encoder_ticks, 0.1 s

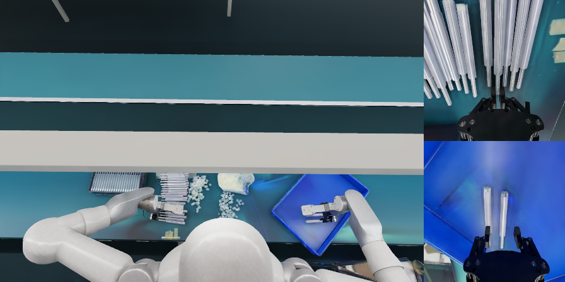R joints -66 80 41 -101 -9 0 67, 250 -506 54, -1 0 -100, 100 5 -1, 40. L joints 76 114 -34 -120 -22 39 -37, 260 295 17, 0 0 -100, -100 7 0, 6. Camera 67 26 1244, 43 0 -90, 1 -100 0
1296,2959,2520,899,1943,2051,2815,40,2913,3349,1661,682,1800,2494,1624,6

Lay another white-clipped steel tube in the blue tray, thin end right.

1303,2945,2544,887,1937,2046,2843,41,2887,3337,1666,669,1807,2500,1606,0
